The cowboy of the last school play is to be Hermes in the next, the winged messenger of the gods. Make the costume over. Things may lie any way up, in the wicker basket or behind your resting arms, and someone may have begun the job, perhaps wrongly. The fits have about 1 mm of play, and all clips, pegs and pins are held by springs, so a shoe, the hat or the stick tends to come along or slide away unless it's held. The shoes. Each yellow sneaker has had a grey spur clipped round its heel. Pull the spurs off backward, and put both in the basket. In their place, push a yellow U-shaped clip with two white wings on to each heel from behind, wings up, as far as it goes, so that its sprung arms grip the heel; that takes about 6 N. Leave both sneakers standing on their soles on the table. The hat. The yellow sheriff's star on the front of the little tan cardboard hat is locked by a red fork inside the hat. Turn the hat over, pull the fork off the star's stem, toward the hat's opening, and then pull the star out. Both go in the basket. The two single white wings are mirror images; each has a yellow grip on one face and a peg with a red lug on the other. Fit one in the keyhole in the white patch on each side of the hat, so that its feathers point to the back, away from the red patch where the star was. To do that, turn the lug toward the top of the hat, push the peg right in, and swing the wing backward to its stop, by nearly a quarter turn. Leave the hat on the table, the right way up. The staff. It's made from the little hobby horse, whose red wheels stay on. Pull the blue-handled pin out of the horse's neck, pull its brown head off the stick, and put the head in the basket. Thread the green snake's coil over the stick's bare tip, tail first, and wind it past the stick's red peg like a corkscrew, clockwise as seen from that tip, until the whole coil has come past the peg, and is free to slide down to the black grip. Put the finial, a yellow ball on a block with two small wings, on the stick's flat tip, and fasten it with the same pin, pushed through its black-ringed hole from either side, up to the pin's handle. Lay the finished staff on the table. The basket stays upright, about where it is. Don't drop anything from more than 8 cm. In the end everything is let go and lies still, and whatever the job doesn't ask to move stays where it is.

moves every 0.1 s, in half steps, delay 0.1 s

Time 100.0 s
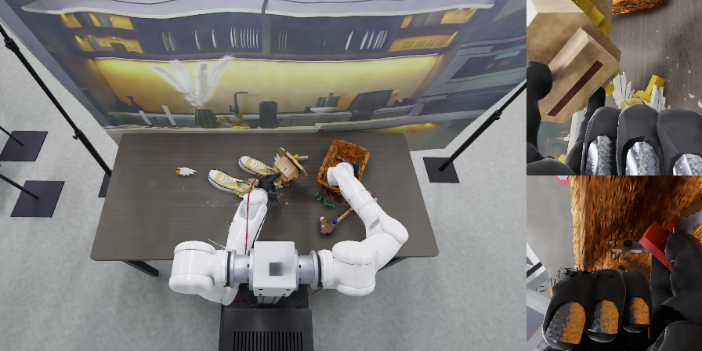C562 R608821418485599496430486430005e616749322 L526793403573480565494593536041e469778284

R497508499498500501530
R497502499498500501530
R497500499500500500517
hold
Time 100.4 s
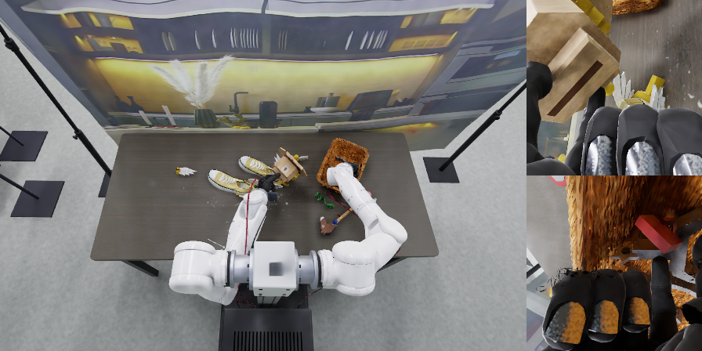C562 R608822418484599496429486431028e615750322 L526793403573480565494593535041e469778285

hold
hold
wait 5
R506502494
R510504489
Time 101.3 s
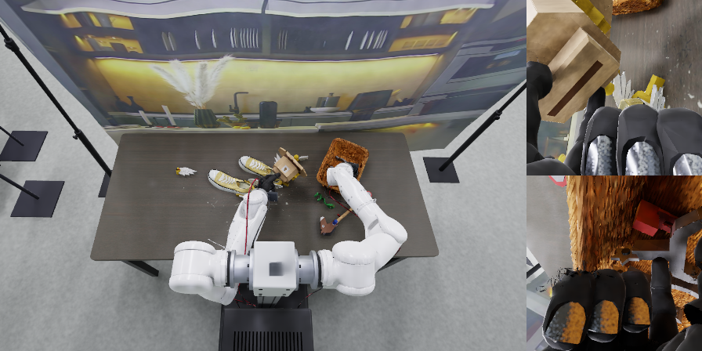C562 R608822418485599496430486430030e616750322 L526793403573480565494593535041e469778285

R508474490
R508442493
R506418506
R504434511
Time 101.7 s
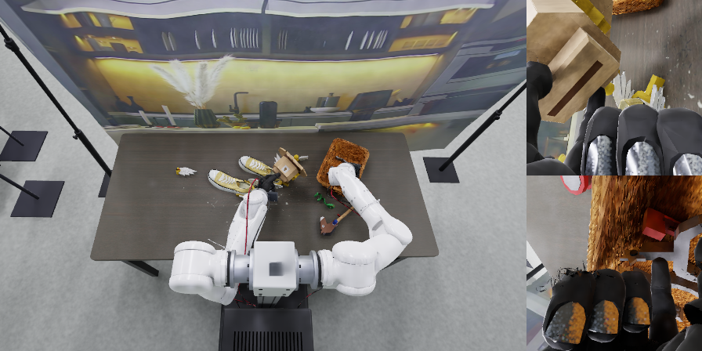C562 R609817415484599493430484431030e619747320 L526793403573480565494593535041e468779285

R500436507509500504500
R496428500512500509500 Le487502505
R498430501512500509500 Le485502506
R492458498519500517527
